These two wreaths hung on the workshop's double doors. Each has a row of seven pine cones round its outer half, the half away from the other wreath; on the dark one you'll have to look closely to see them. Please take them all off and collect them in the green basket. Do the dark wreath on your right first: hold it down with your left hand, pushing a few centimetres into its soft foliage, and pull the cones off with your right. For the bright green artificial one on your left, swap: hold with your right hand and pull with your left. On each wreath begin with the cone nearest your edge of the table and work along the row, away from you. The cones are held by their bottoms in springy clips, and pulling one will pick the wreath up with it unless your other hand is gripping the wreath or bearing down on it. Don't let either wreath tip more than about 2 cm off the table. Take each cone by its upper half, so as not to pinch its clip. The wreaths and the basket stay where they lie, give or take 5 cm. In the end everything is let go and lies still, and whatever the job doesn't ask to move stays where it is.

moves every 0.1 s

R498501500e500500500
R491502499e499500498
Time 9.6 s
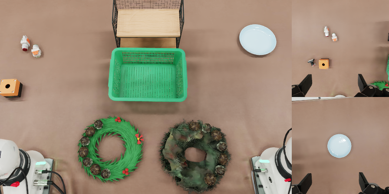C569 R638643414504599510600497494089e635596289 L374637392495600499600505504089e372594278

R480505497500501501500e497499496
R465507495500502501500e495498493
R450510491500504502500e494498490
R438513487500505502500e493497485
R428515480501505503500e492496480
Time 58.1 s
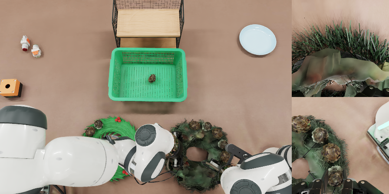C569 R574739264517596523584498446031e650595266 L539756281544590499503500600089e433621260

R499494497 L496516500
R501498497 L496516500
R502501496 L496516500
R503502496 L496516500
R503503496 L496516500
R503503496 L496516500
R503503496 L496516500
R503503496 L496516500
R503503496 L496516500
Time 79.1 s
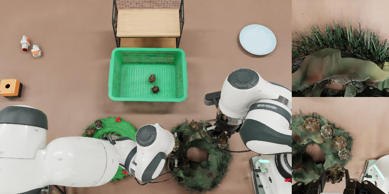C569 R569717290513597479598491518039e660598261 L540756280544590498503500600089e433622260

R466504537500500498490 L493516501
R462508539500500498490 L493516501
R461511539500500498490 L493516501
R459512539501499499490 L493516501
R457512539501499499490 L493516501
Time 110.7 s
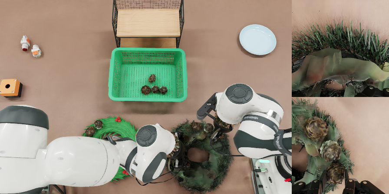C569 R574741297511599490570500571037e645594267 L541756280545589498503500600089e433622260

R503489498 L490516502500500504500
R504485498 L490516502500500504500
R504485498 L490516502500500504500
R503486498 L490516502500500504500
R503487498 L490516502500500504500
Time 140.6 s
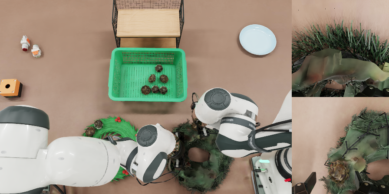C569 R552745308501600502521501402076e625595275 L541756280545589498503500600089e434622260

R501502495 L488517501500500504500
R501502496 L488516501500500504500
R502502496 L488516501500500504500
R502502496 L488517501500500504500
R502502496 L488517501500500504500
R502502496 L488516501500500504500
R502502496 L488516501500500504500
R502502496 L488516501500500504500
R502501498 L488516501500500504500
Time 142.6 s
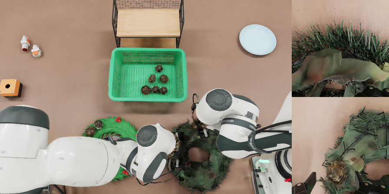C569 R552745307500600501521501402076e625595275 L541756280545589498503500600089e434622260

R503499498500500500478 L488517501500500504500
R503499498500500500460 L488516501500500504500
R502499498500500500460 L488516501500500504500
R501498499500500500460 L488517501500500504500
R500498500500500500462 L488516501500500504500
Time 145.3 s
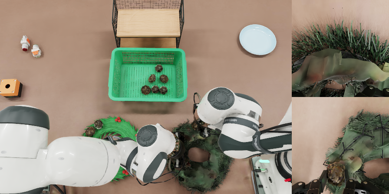C569 R553742307500600501521501402038e629594273 L541756280545589498503500600089e434622260

R503497498 L488517501500500504500
R502498498 L488517501500500504500
L488516501500500504500
L488517501500500504500
L488517501500500504500
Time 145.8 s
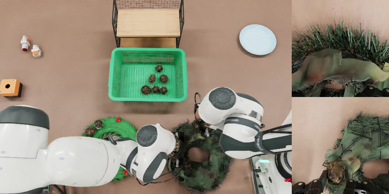C569 R553741306501600501521501402038e631594272 L541756280545589498503500600089e434622260

L488516501500500504500
L488517501500500504500
R499486501 L491503501500500504500
R498472501501500500490 L495489501500500504500
R494454511503499500490 L495472500499500504500
R489440520505498501490 L495454500498500502500
R485446533506498501490 L493445499493501499500
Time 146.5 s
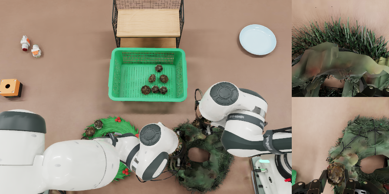C569 R552730307501600501521501402038e639594269 L542753281544590499503500600089e432621258

R483457543507497500490 L490441495488503496500
R484471548507497499490 L485444495485504495500
R483486552507497498490 L475445493484506495500
R482495556507497497490 L467445490484507495500
R481502557506497496490 L463446486485508495500
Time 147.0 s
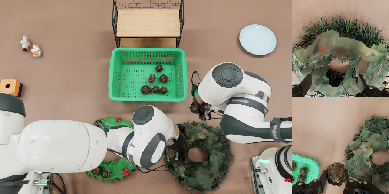C569 R547718320497600507524508403038e642594268 L540740281548586484508514599089e424612265

R478507560506497495490 L456450483488509496500
R476511562507497495490 L450455481491509497500
R475513562507497495490 L447460480493509498500
R474514563507497496490 L444466479496509500500
R473514563508497496490 L442470480499510502500
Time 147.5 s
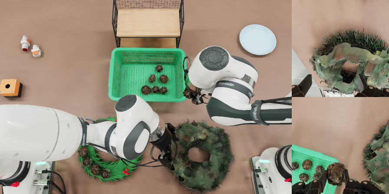C569 R541717335499599512527512404038e632594274 L527731277547584473518521596089e411604268

R474514563508497497490 L442473481501510503500
R474514563508496497490 L440476481503511505495
R474515564508496497490 L438478481505511507495
R475515563508496497490 L439480481505510507495
R476520563508496497490 L439480481506509508500
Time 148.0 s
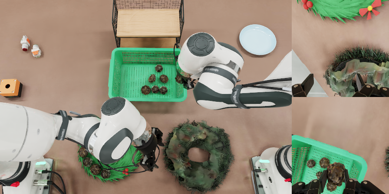C569 R534718352499598517530517406038e621596281 L510729272537589474530515594084e399598268

R476525562508496496490 L439481482507508509500
R477528560508497496490 L441482484508507509500
R477535557508497497490 L442482484508507509500
R478542555508496497490 L441483484509507509500
R479546552508496497490 L442484485509507509500
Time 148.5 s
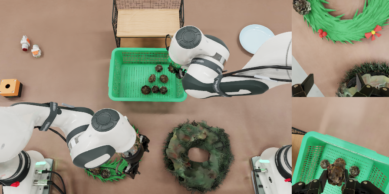C569 R528725366499597523532522408038e610601288 L494727267523596482539508592084e386595269

R482552547509496498490 L441485487510506510495
R483556542509496498490 L440485490510506510495
R485556536509497499490 L441485492510506509495
R488554528508498498490 L440485494510505509500
R490551522507499498490 L439486495510505508500
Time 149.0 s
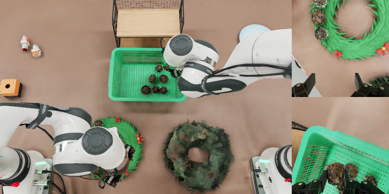C569 R524740375497596529535528411038e599608296 L477726261508599490548505587078e375593268

R492546518506499498490 L441486497510504507500
R492535515505499498490 L455487501508502504500
R493528513505499499490 L460488503507501503500
R494523512505499499490 L464489505506501502500e455505492
R495520512505500499490 L465490505506500502500e456505491
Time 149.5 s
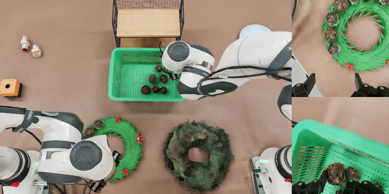C569 R523748377497595530536529411038e593612299 L465725257501600495553504584078e366593266

R496520511504500498490 L467490506506500501500
R496519511504500498490 L473489506504499500500
R495521511504499498490 L479489507503498499500
R495523511504499498490 L484490507503498499500
R495525511504499499490 L486490507503498499500
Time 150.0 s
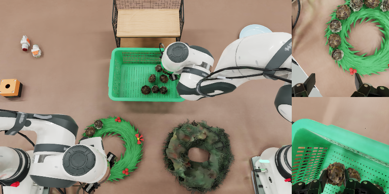C569 R523750377498595530536529411038e592613299 L461725257499600497555503583078e361594265

R496523511504499499490 L487491507503498499500e475504491
R498522509503499498514 L487491507503498499500e475504490
R500521507503500497514 L487491507502497499500
R501519505502500496514 L487490507
R501518506502500497510 L487490507
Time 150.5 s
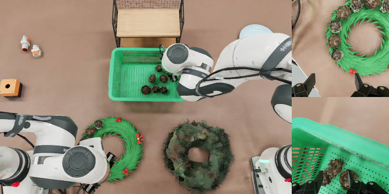C569 R524752377498595530536528411052e591614300 L461725257499600498554502584078e361594263

R500517506502499497500 L487490506
R499516506502499497500 L487490506
R499516506502499497500 L487490506
R499516506502499497500 L490490505
R499516506502499497500 L495489504
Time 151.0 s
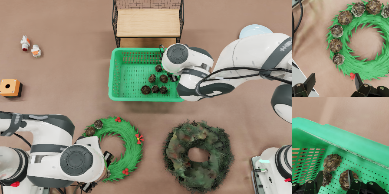C569 R524752376498596530536528411052e591614300 L458725258498600498553503585078e359594263

R499516506502499497500 L499489502501500497500
R499515506502500497500 L502491501
R498512506 L504492500
R499508505 L505493500
R500508503 L505493500
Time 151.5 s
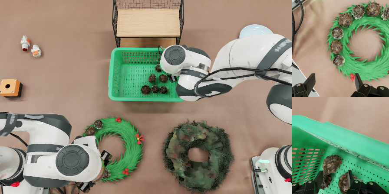C569 R523754377500595530537528412052e590616301 L457725259498600499553502585078e356595262

R500508502 L505493500
R500508502 L505493500
R500508502 L505493500
R500508502 L505493500
R500508502 L504494500
R500508502 L503495500
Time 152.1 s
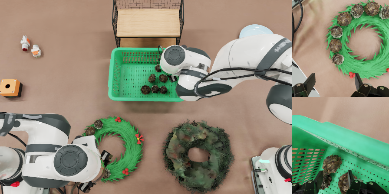C569 R523754377500595531537528412052e590616301 L457723258500600499553501585078e355595262

R500508502 L502498500
R500508502
R500508502
R500508502
R500493502
R500477502
R500477501
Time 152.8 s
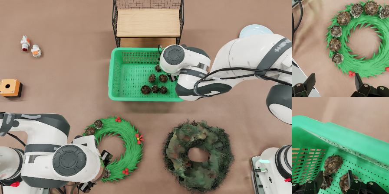C569 R523753378501595531537529412052e590615300 L458723259501600499553500585078e354595262

R500464497
R501453492
R502444489
R501440482 Le502500493
R500440475 Le502500492
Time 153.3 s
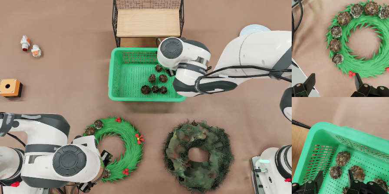C569 R521740379502594533536530412052e594611297 L458723259500600499553500585078e354595262

R499444470
R497454461498498501505
R496463453497498501505
R496470449497499501505
R495480445497500502505
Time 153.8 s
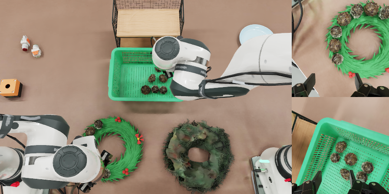C569 R516725368502594534538531413057e601605290 L458723259500600500553500585078e355595260

R494488444497501502500
R494494444496501503500
R494498445495501504500
R493499446494501505500 Le501500493
R493500446493502506500 Le501500493
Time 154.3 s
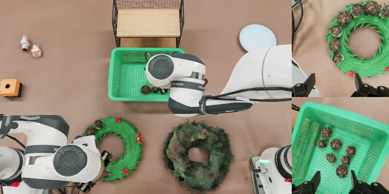C569 R509726351500595531537529412061e601603286 L458723258500600499553501585078e355595260

R491500445491502508508
R489500445490502510508
R489500446490502510508
R488499447490503510500
R487499448490503510500
